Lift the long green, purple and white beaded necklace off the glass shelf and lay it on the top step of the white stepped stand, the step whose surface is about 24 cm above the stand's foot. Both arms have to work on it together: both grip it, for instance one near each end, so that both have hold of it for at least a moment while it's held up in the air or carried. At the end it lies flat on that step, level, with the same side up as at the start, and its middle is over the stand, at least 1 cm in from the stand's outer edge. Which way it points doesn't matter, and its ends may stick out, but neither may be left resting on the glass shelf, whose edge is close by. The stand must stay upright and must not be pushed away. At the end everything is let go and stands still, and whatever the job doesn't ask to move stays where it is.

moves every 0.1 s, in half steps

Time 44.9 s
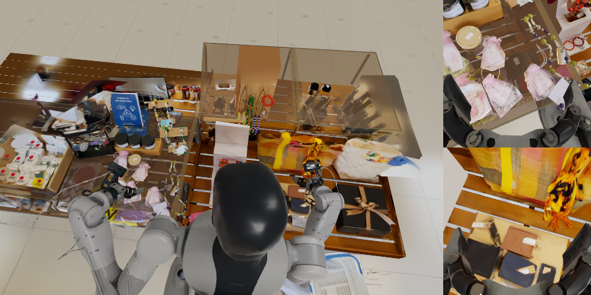C558 R612804407488558581599501513127e584800291 L410764377542555572588496453126e412767268

L504496504e496498502
L517488513501504494500e487494507
L536474523503508490500e473488514
L551464534501512484500e460480521
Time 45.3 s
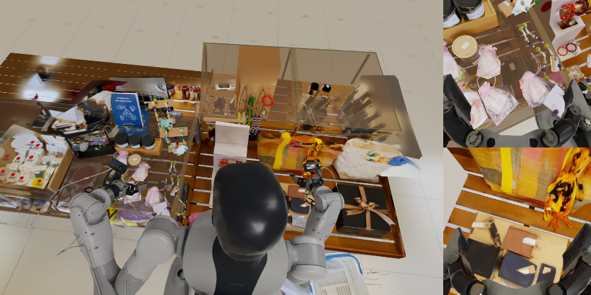C558 R612804407488558581599501513127e584800291 L413761380545553572587492451126e410766269

L568456540500516480500e448470530
L580452543498516476500e443464537
L592452544492516475500e438456545
L600454544486516473500e434446556
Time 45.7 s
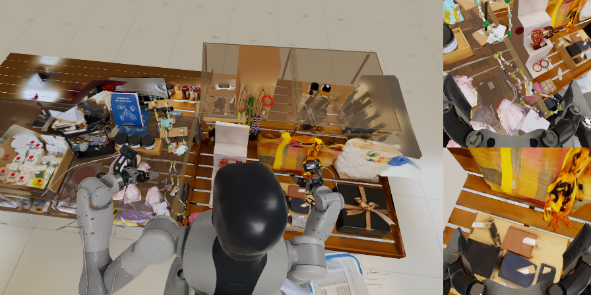C558 R612804407488558581599501513127e584800291 L429751388561544565578476443126e399759277

L604460543482514473500e435436564
L606472541476512474500e440428569
L604490537470508478500e446422575
L599510536463502485500e455414580
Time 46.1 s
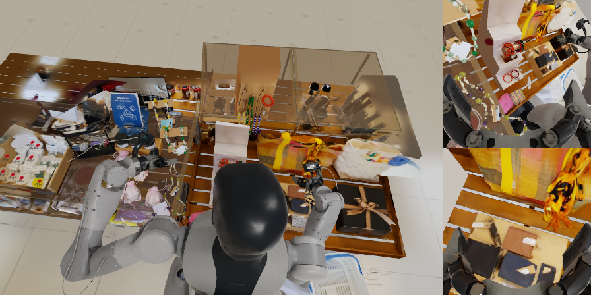C558 R612804407488558581599501513127e584800291 L454744398575541552566448446126e386742293

L591530532457496494500e463408585
L579550527456490502500e475404588
L564570523457486510500e487404587
L546590516458482520500e499404588
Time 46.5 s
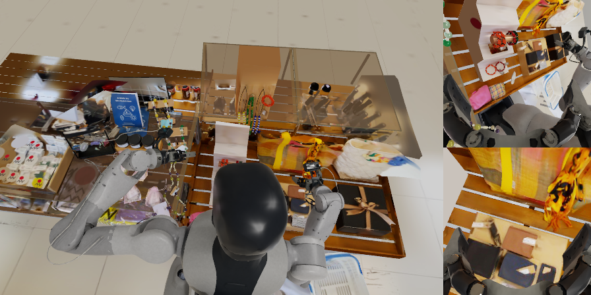C558 R612804407488558581599501513127e584800291 L468755404569557544571436471126e381723310

L523602508458480528500e511404585
L502610500461478535500e521410583
L479608494467476541500e531412576
L457598488474478546500e538418567
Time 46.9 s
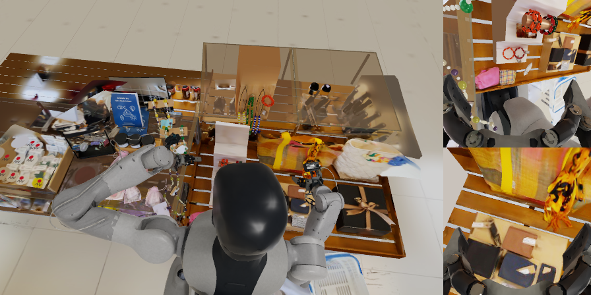C558 R612804407488558581599501513127e584800291 L467777404544582536588452501126e386705326

L443586485478480548500e541426561
L434572483482482548500e545436554
L430556484486484545500e544446546
L435542485489488539500e539456537
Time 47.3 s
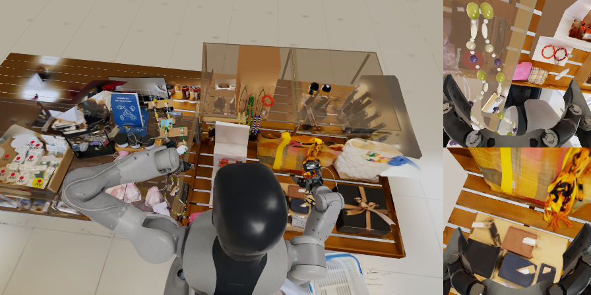C558 R612804407488558581599501513127e584800291 L453790400511595529597484518126e394693337

L443528489493490533500e534466527
L455518492496492524500e526474520
L473508494497498514500e515484511
L488502497499500506500e506494503
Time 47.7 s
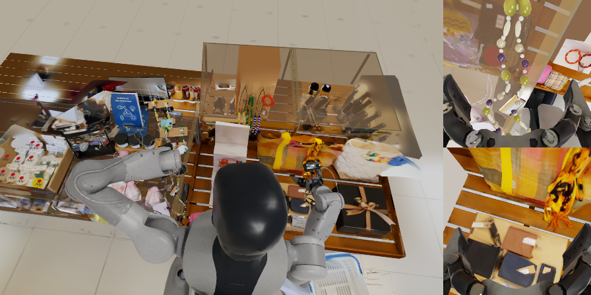C558 R612804407488558581599501513127e584800291 L445793399496596526598498522126e399688340

hold
hold
hold
hold
L500502504502500502460
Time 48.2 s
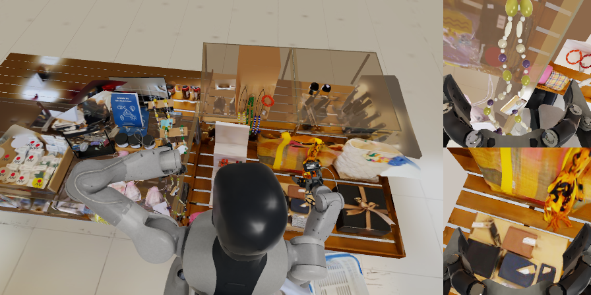C558 R612804407488558581599501513127e584800291 L445793399495596526598499522120e399688341

L499504506504500502460
L500506504504500500460
L500508502502500500460e523474508
L500508502502500500470e531466511
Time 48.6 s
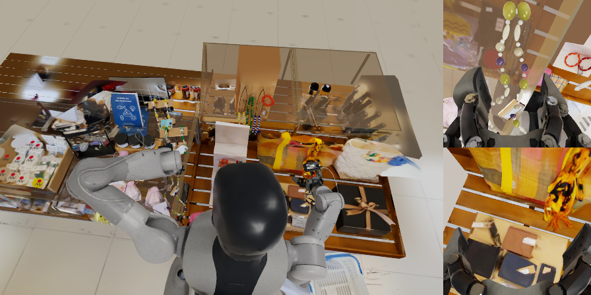C558 R612804407488558581599501513127e584800291 L445794400495596529597498522063e401686342

L494504504504502504484
hold
hold
hold
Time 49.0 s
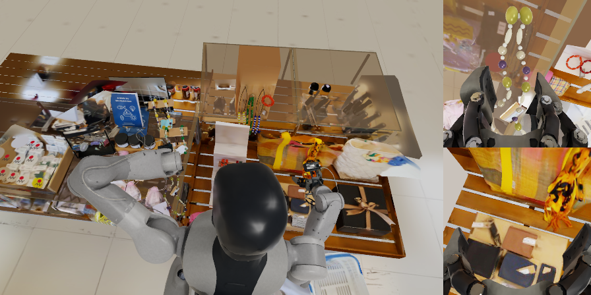C558 R612804407488558581599501513127e584800291 L445794400494595530598499522054e402684342

hold
L502504500
L502506500
L502508500e521484510
L502508500e527478512
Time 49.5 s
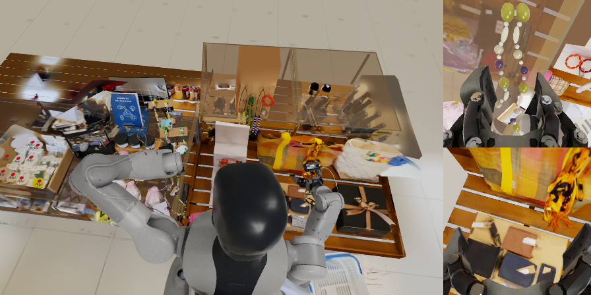C558 R612804407488558581599501513127e584800291 L446796400495595530598498521054e404683343

L496506502
L498506502
L500506500
L500508500e521486510
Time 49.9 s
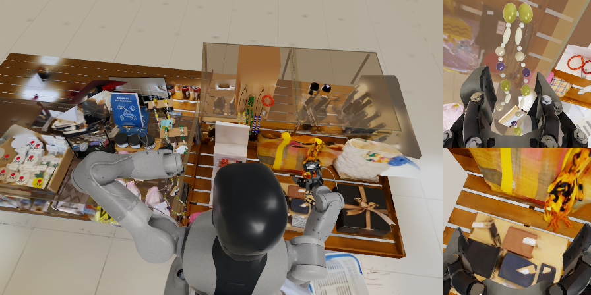C558 R612804407488558581599501513127e584800291 L445797400495595530598499521054e406682345

L502508500e525484512
L496506502
L498506502
L498508500
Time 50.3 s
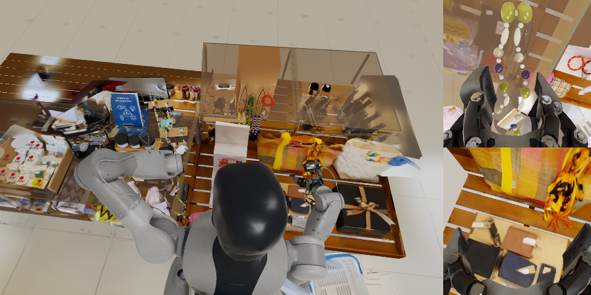C558 R612804407488558581599501513127e584800291 L445798400494595530598499521054e409680346

L500506500
L500506500e515494509
L500508500e517492511
L498506500
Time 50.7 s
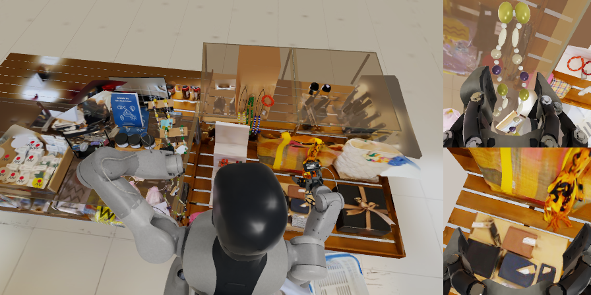C558 R612804407488558581599501513127e584800291 L446799401495595531598499521054e411679347

L496506498
L500500500
hold
hold
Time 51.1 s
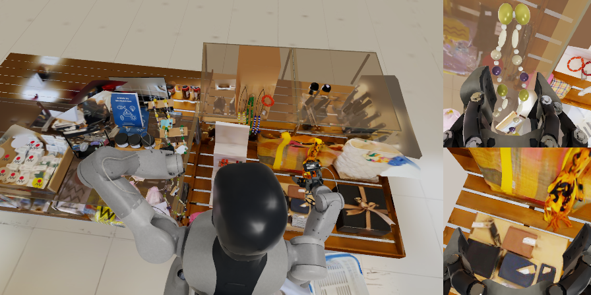C558 R612804407488558581599501513127e584800291 L446799401494595531598499521054e412679348

hold
hold
L500500500502500500471
L500498500502500500471
L500500498500500500481
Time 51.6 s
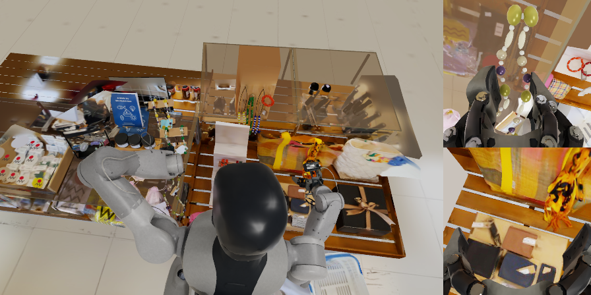C558 R612804407488558581599501513127e584800291 L446799401494595531598499521039e411679348

L498500498500500500486
L500500500500500500486
L500500500500500500486
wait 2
L500496500502494500490
L500494500502488500490
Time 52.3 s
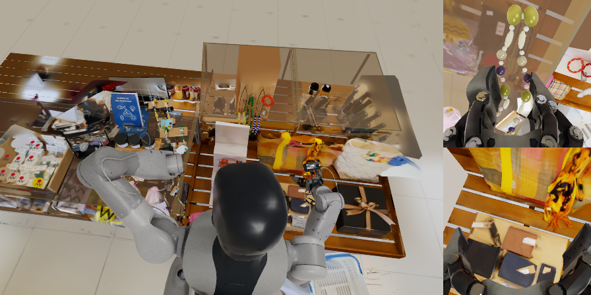C558 R612804407488558581599501513127e584800291 L445799400493595531597499525039e411679347

L506488501504488500490
L508484501504490500490
L514480499502492500490e522478498
L518476500500494500490e530470499
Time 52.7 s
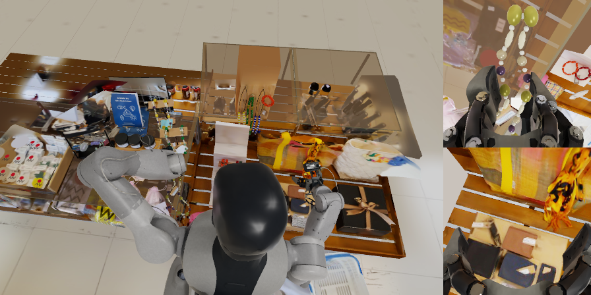C558 R612804407488558581599501513127e584800291 L447797399491595531595499532039e412678347

L522476502502498502490
L526480500502498500490
L528482500
L528482500502498500490e534474501
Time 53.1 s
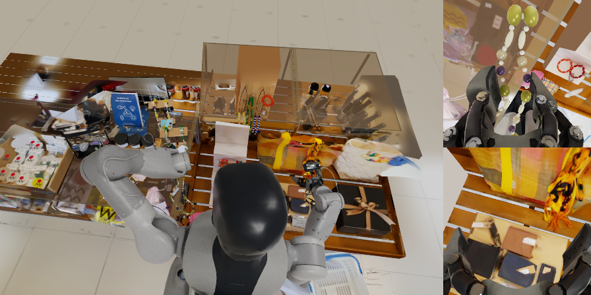C558 R612804407488558581599501513127e584800291 L452793398490595530594499535039e416675347

L524484500e540470501
L520482504
L522484504502498500490
L529482506504496500490
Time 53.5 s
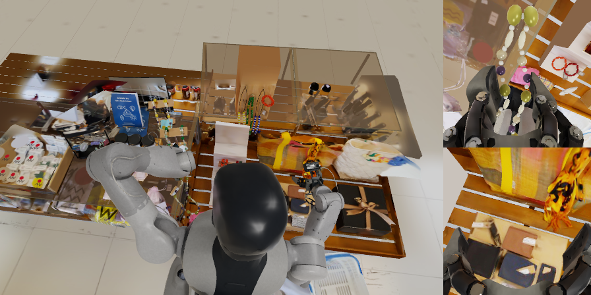C558 R612804407488558581599501513127e584800291 L456791398490595530593499537039e422671348

L529482506e536478499
L529482506502498500490e542474496
L527480506
L527480506502498500490
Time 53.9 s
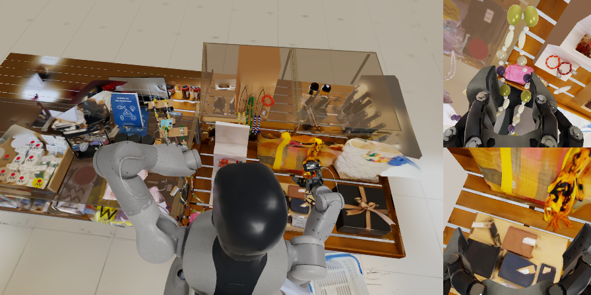C558 R612804407488558581599501513127e584800291 L461788397489595530592498539039e428668348

L523484506
L523484510504496500490e532484495
L525482512504494498490e540482495
L525480516504496500490
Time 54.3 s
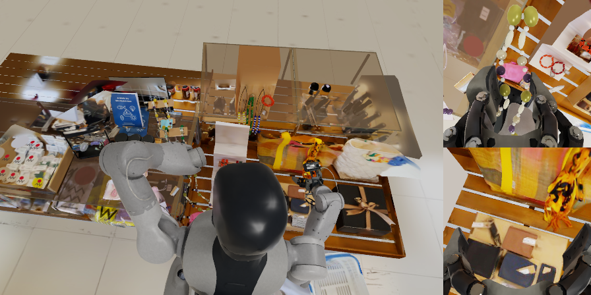C558 R612804407488558581599501513127e584800291 L466785398489595530590497543039e433665347

L525482514502496500490
L527482514502494500490
L527482514504494500490
L527482514504496500490e540486493
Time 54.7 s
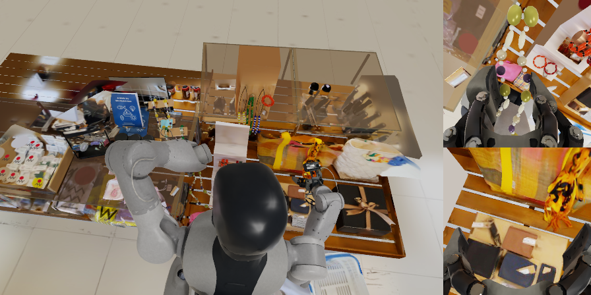C558 R612804407488558581599501513127e584800291 L470782400488595530588497547039e437664347

L519486510e535486491
L515484517502496500490
L517484517502492498490
L524482520504492498490
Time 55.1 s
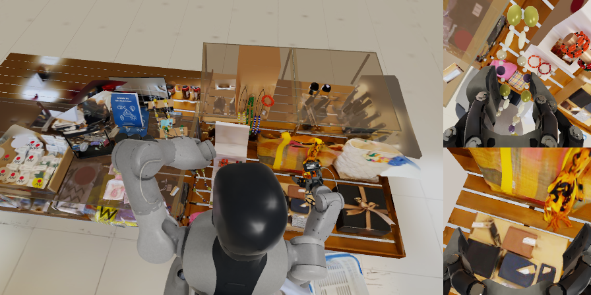C558 R612804407488558581599501513127e584800291 L474780402487595529586496551039e443662346

L524482520502494500490e538492495
L524482522502494500490e544490492
L522482522504492500490
L522482522504492500490
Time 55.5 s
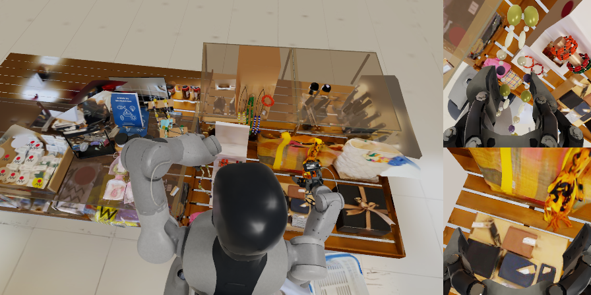C558 R612804407488558581599501513127e584800291 L478777404486595529583495555039e449661346

L515486517
L514486519502496500490
L514486519502494498490e534496493
L520484524504492498490e541494490
